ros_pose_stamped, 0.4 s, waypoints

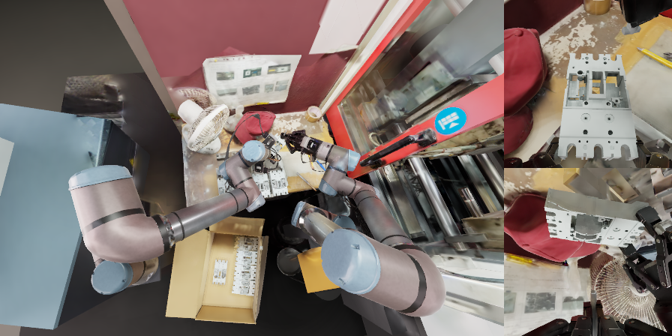R 444 -278 255, 65 68 -34, -72 69 0, 6. L 420 -217 133, 30 -38 -87, -79 -62 -1, 75. Camera 76 -3 974, 31 -14 -94, -17 -98 8
right_pose: {position: {x: 0.4441, y: -0.2782, z: 0.2549}, orientation: {x: -0.321, y: 0.753, z: 0.227, w: 0.528}}
right_gripper: {position: 0.0057}
left_pose: {position: {x: 0.4199, y: -0.2168, z: 0.1326}, orientation: {x: 0.870, y: -0.424, z: 0.227, w: 0.106}}
left_gripper: {position: 0.0750}

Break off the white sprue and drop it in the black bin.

right_pose: {position: {x: 0.4441, y: -0.2781, z: 0.2551}, orientation: {x: -0.324, y: 0.751, z: 0.227, w: 0.529}}
right_gripper: {position: 0.0004}
left_pose: {position: {x: 0.4322, y: -0.2180, z: 0.1076}, orientation: {x: 0.747, y: -0.617, z: 0.163, w: 0.184}}
left_gripper: {position: 0.0349}
